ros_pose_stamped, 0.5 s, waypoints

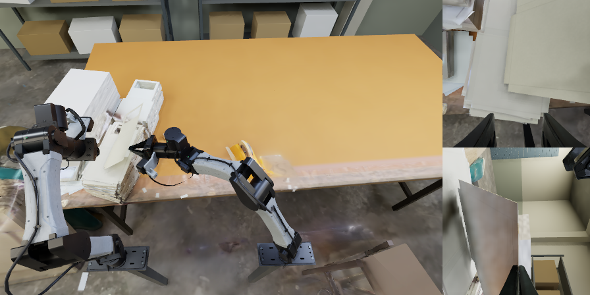R 326 254 244, 11 99 -6, 4 6 100, 1. L 270 359 311, 47 2 -88, 1 -100 -2, 36. Camera -157 -36 947, 57 -4 -82, -3 -100 3
right_pose: {position: {x: 0.3261, y: 0.2535, z: 0.2436}, orientation: {x: 0.053, y: 0.726, z: 0.685, w: 0.024}}
right_gripper: {position: 0.0009}
left_pose: {position: {x: 0.2704, y: 0.3589, z: 0.3111}, orientation: {x: -0.970, y: -0.002, z: -0.243, w: 0.012}}
left_gripper: {position: 0.0362}

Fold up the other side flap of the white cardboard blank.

right_pose: {position: {x: 0.3164, y: 0.1908, z: 0.2649}, orientation: {x: 0.122, y: 0.797, z: 0.592, w: 0.012}}
right_gripper: {position: 0.0000}
left_pose: {position: {x: 0.2707, y: 0.3591, z: 0.3111}, orientation: {x: -0.970, y: -0.003, z: -0.243, w: 0.012}}
left_gripper: {position: 0.0360}
